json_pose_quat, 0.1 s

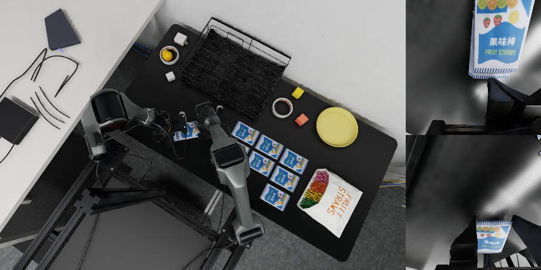R 280 29 26, -4 5 -100, -79 -62 0, 72. L 191 139 18, 5 -6 -100, -79 -61 0, 0. Camera 54 -104 1081, 18 11 -98, 48 -88 0
{"right": {"position": [0.280, 0.029, 0.026], "rotation": [0.014, -0.899, 0.437, 0.032], "gripper": 0.072}, "left": {"position": [0.191, 0.139, 0.018], "rotation": [0.016, 0.897, -0.441, 0.037], "gripper": 0.000}}

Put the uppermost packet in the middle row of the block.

{"right": {"position": [0.280, 0.026, 0.041], "rotation": [0.010, -0.899, 0.437, 0.032], "gripper": 0.066}, "left": {"position": [0.192, 0.138, 0.016], "rotation": [0.016, 0.896, -0.442, 0.037]}}
